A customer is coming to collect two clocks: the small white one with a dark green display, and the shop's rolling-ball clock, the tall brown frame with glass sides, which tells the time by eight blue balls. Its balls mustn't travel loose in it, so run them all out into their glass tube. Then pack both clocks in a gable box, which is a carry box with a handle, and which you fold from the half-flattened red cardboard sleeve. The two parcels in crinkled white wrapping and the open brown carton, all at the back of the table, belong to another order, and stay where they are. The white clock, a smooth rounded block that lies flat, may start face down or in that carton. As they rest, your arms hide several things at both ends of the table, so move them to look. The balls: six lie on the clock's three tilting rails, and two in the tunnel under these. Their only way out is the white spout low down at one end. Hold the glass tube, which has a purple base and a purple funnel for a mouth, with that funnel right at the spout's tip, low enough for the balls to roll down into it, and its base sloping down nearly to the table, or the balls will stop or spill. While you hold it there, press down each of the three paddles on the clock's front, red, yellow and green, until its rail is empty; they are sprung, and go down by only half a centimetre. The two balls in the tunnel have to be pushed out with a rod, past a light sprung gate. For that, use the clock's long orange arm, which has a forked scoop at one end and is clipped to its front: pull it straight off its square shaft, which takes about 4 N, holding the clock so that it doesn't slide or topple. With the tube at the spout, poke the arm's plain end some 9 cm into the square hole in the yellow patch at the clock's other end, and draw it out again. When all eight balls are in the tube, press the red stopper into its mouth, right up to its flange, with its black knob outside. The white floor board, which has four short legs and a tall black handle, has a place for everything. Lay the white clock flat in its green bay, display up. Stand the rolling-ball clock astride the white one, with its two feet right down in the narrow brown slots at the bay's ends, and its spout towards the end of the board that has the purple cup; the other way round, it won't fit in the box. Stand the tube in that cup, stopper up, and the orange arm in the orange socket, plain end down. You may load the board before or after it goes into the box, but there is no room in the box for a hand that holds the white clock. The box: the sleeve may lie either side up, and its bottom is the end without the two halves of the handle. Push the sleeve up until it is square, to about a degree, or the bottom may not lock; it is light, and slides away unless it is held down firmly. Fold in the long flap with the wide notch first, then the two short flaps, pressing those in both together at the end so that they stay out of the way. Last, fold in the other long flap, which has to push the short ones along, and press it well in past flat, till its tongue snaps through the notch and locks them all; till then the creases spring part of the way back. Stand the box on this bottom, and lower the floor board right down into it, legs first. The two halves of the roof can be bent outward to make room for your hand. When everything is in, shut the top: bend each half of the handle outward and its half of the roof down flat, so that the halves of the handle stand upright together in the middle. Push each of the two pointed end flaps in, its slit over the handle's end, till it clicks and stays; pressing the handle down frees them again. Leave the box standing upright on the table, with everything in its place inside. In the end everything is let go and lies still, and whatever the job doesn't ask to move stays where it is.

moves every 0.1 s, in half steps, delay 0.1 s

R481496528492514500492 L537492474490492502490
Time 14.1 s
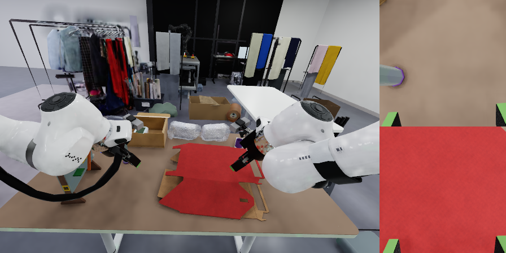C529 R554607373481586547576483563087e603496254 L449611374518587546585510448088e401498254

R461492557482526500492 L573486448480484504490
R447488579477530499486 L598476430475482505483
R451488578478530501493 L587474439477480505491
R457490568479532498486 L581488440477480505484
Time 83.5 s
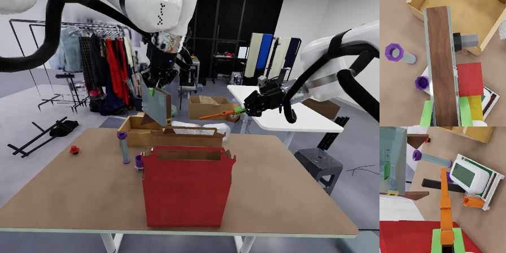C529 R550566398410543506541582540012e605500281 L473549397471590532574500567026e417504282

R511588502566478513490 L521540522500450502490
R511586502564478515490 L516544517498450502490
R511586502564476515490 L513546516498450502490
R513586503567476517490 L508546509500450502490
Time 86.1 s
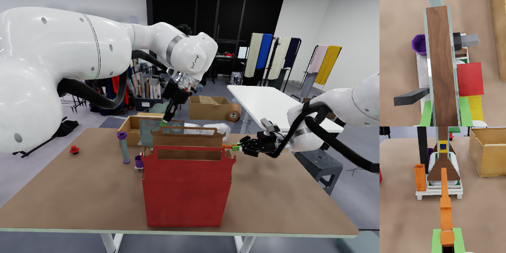C529 R555607398401517500500500600012e612517309 L478583399456590499501501600026e434526308

L502522500
L500516500
L500510500
L502508500
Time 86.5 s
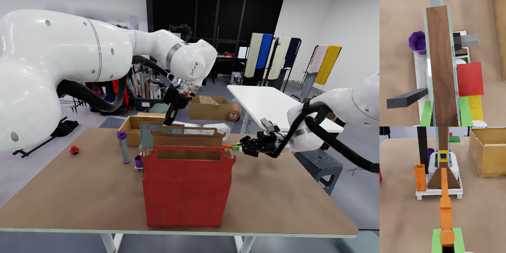C529 R555607398401517500500500600012e612517309 L478587399456590500501501600026e433526308

L502506500
L502506500
hold
hold
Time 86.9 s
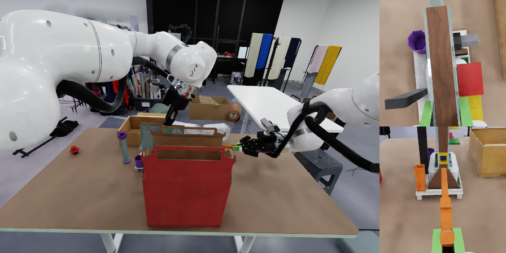C529 R555607398401517500500500600012e612517309 L478588399456590500501501600026e433525308

hold
hold
L502502500500498500515
L502500500500498500515
L502500500500500500515
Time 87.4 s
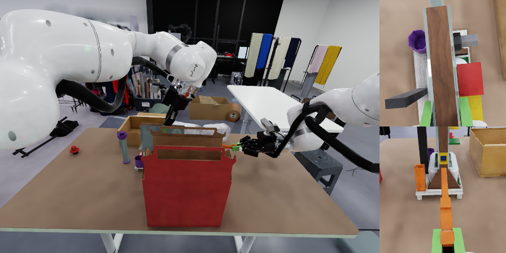C529 R555607398401517500500500600012e612517309 L478588399456590500500501600030e433525308

L500502500500500500507
L514474499500502500500
L527444501500504500500
L513438503496526499500
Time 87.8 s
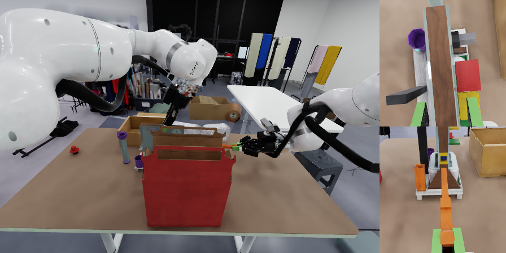C529 R555607398401517500500500600012e612517309 L480584399457590500501500600041e432525307

L488462509494546499500
L454490516493562495500
L441492510491574494500
L442494508491578494500
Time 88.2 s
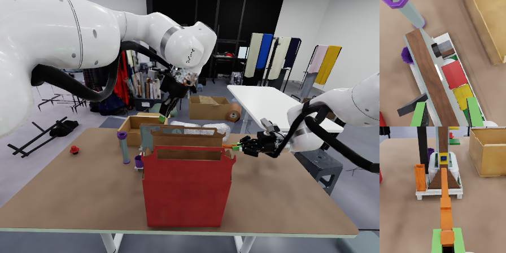C529 R555607398401517500500500600012e612517309 L476576401461591511538505593041e428518302

L445498510492576493500
L449498511491576494500
L446496507490578492500
L447494509490578492500
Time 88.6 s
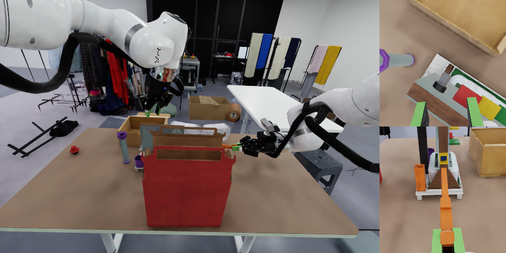C529 R555607398401517500500500600012e612517309 L465573403475594524582508557041e415506288

L447494509490576492500
R484500499 L449496509490576492500
R467502499 L453494508490572492500
R473502499 L468498505495546495500
